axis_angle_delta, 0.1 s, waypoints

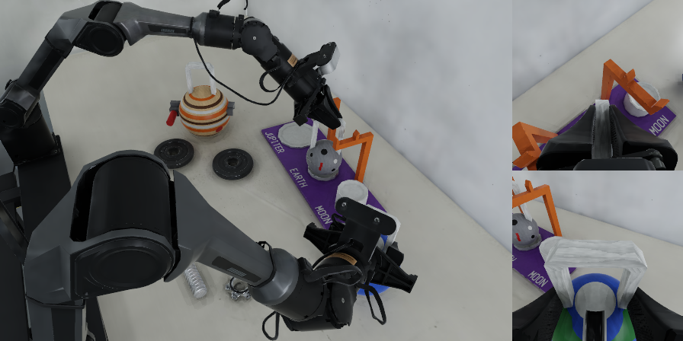R 457 -285 120, 77 43 -48, 48 -88 -1, 62. L 550 -37 154, 52 -51 -68, -70 -71 0, 13. Camera 126 -558 669, 31 64 -71, 89 -45 -1

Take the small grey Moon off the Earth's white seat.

right rotation: 0.94 0.27 0.22 0.3; gripper: 2.1
left position: 0.0 0.0 -0.1; rotation: 0.64 -0.50 0.58 0.6; gripper: 0.0
